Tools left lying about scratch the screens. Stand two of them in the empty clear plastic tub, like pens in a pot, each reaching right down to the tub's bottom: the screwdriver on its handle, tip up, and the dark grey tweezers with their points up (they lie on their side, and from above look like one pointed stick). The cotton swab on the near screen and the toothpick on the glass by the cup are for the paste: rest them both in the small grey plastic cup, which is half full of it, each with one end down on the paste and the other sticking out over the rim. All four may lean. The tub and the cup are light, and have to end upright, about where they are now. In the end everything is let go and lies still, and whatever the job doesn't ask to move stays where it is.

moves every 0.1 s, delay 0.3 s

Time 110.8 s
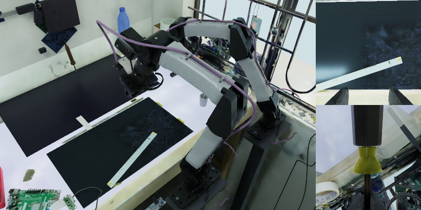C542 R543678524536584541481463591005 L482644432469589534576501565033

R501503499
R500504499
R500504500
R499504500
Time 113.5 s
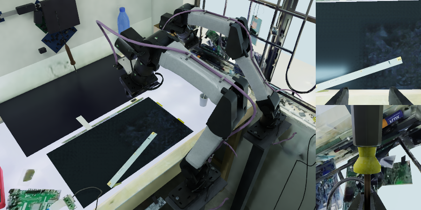C542 R547665548538572558457459580005 L482644432469589534576501565033

R508500513501486481496
R510494508502486484496
R510486506504489489496
R510483504505490492496
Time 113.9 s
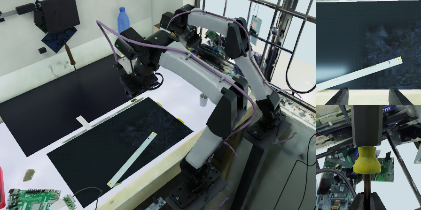C542 R549667555543565563440468574005 L482644432469589534576501565033

R508486503505492493496
R508493501504493492496
R509498500503493492496
R510501498503493492496
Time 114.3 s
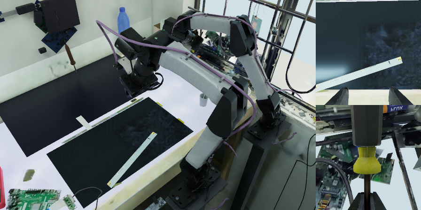C542 R553669555545560566428480567005 L482644432469589534576501565033

R509505498503494494496
R506507499504495497496
R501511501505497500496
R498511503505498501496
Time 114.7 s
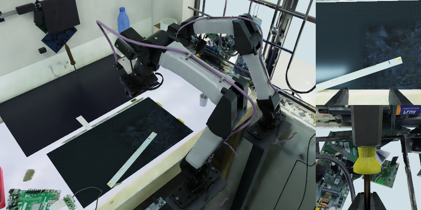C542 R558673553547557568422491562005 L482644432469589534576501565033

R496506504506499503496
R496504504506499503496
R496504504505500503496
R496503503504500502496
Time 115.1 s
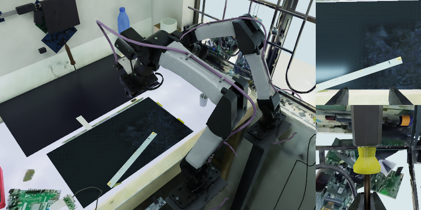C542 R560680552547555569420494560005 L482644432469589534576501565033

R496501503504500502496
R498504502504500501496
R499506502503500501496
R498506502503500501496
